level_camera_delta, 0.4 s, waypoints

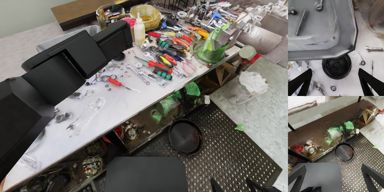R 249 429 -35, 1 64 77, 100 0 -1, 99. L -132 456 523, -21 91 37, 86 -1 50, 83. Base. Camera 504, 1 87 49, 100 -1 0

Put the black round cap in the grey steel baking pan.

R500500500500500500499 L500508495499500500502
